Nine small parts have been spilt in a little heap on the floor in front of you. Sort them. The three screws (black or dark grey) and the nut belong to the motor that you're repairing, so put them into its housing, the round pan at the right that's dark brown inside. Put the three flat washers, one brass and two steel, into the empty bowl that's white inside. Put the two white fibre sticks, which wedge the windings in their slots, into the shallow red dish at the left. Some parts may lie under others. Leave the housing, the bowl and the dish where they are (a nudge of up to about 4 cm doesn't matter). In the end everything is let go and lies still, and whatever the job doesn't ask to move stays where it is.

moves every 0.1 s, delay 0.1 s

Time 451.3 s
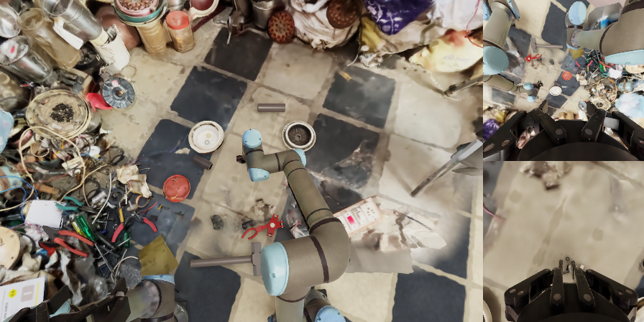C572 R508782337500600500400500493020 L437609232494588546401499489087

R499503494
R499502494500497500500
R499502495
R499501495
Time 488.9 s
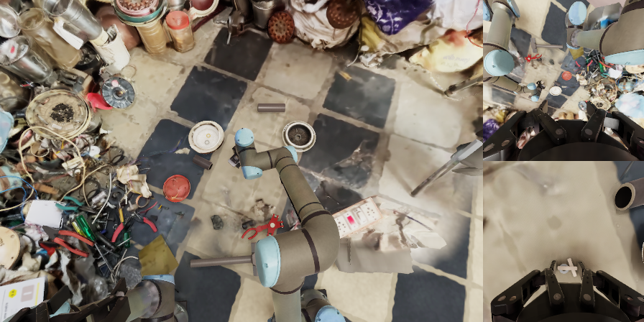C572 R501787341500600500428500569052 L437609232494588546401499489087

R500500500500500500490
hold
hold
hold
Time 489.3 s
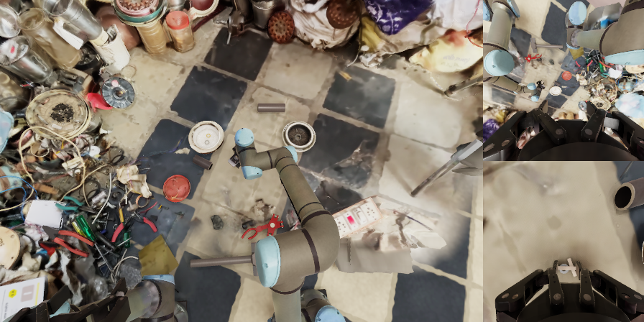C572 R501787341500600500428500569043 L437609232494588546401499489087

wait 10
R500493500
R500486500
R491473497
R482464495
R474459492
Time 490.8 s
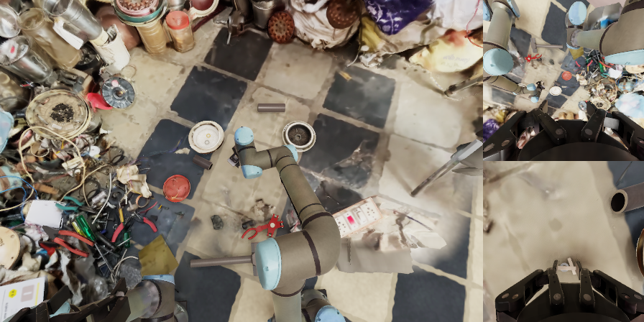C572 R498781340501600499428501569043 L437609232494588546401499489087

R475459492
R484472495
R493486498
R499497501
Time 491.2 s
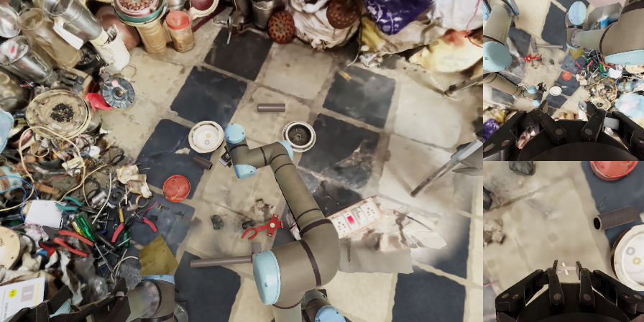C572 R492771337501600500428501569043 L437609232494588546401499489087

R500497501
R500497501
R500497501
hold
hold
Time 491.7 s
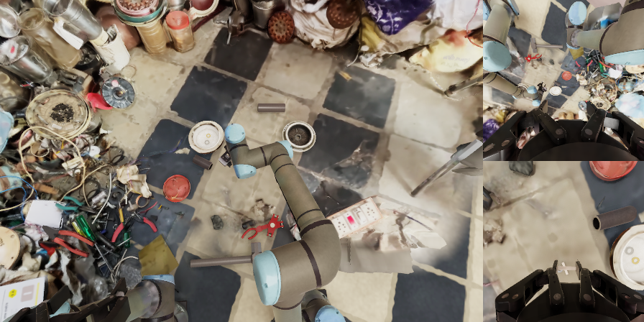C572 R492770337500600500428500569043 L437609232494588546401499489087

hold
R483499499500499500500
R440499492500495500500
R385499478500490500500
R345502457499486500500
R392503466499490500500
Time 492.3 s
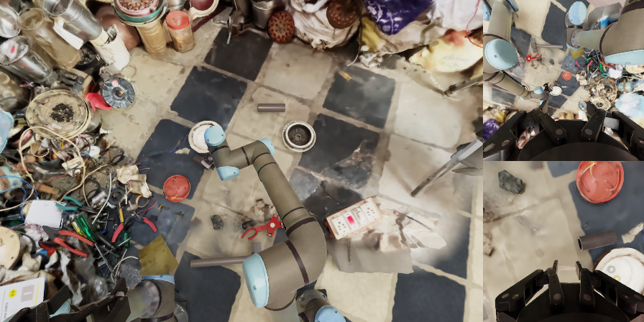C572 R459769331500600501421500562043 L437609232494588546401499489087

R395505453499490500500
R404505447500491500500
R400504443500491500500
R455504470499496499500
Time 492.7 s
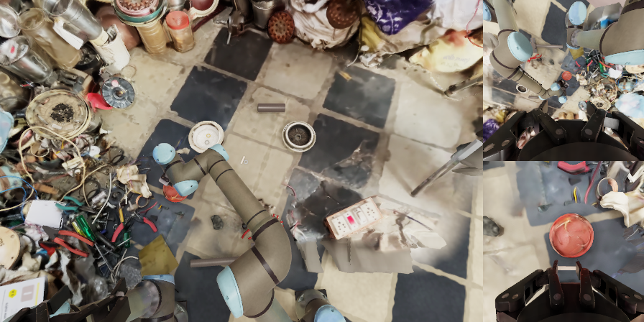C572 R421769312500600501414499552043 L437609232494588546401499489087

R489504492
R500503499
R500504500
R501503499
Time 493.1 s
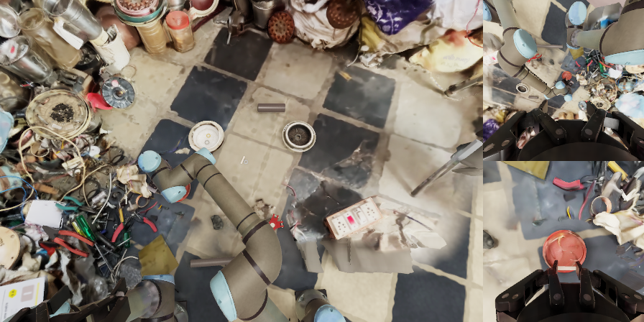C572 R419770310500600500414500551043 L437609232494588546401499489087

R501503499
R501503500
hold
hold
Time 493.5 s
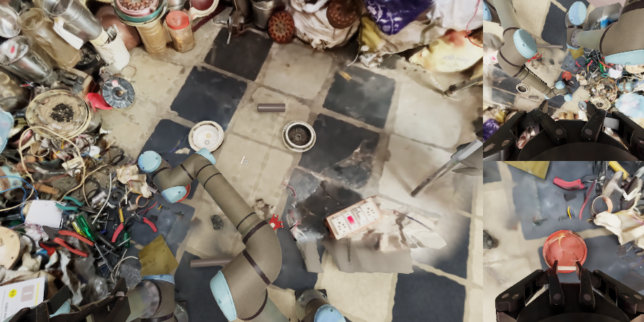C572 R419770310501600500414501551043 L437609232494588546401499489087

hold
hold
R500513500
R501538500
R503550499
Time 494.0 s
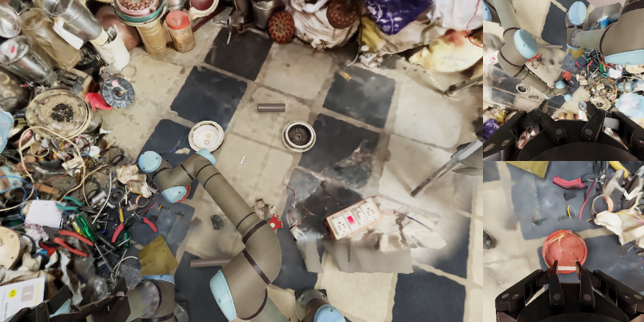C572 R419775310500600500414500551043 L437609232494588546401499489087

R503534499
R502511500
hold
hold
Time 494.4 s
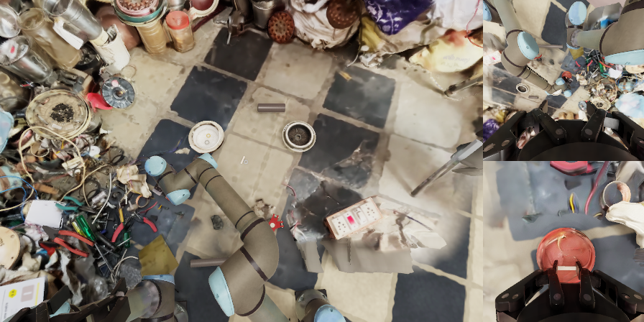C572 R419783310501600500414501551043 L437609232494588546401499489087

hold
R500500500500500500508
R500500500500500500508
R500498500500500500508
R500496500
R500494500
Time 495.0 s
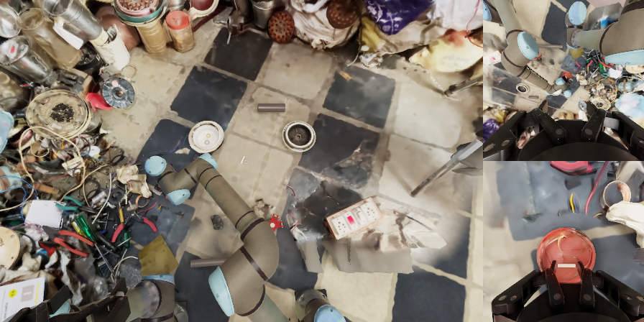C572 R419783310501600499414501551051 L437609232494588546401499489087

R500493500
R515480508
R529468516
R541459521
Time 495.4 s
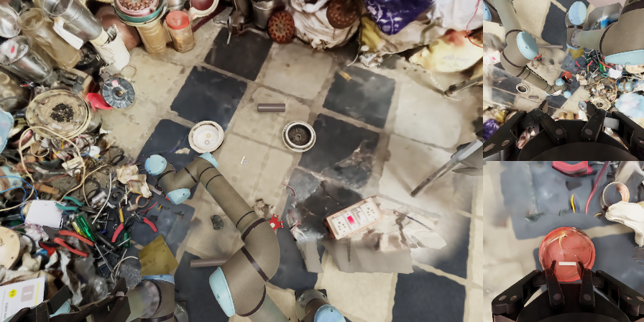C572 R424778313501600499414501551051 L437609232494588546401499489087

R541461520
R541461520
R541461521
R526473513
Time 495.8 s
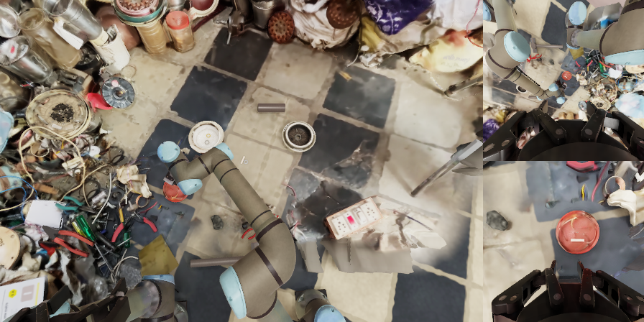C572 R439765320501600499414501551051 L437609232494588546401499489087

R512487505
R500498499
hold
R499498500
